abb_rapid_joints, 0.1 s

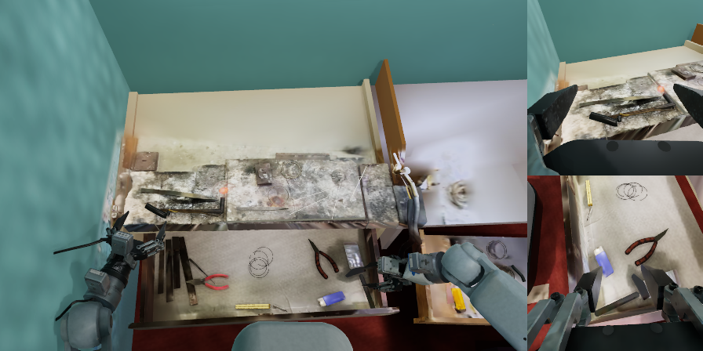R joints -133 -2 73 111 35 -3 -49, 323 -242 -35, 9 61 -79, 100 -8 4, 46. L joints 99 -63 -74 -134 -39 35 25, 423 339 164, 94 -24 -26, -25 -97 -1, 101. Camera 29 27 1190, 45 2 -89, 1 -100 -1
T_ROB_R: MoveAbsJ [-132.9,-1.8,72.6,111.3,35.2,-2.8,-49.1], vmax, fine, tool0;
T_ROB_R: g_MoveTo 46.5;
T_ROB_L: MoveAbsJ [98.9,-62.9,-74.0,-134.4,-39.2,34.9,25.3], vmax, fine, tool0;
T_ROB_L: g_MoveTo 101.4;

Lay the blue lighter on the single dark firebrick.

T_ROB_R: MoveAbsJ [-135.7,-9.5,70.7,108.0,33.3,2.8,-48.6], vmax, fine, tool0;
T_ROB_R: g_MoveTo 46.3;
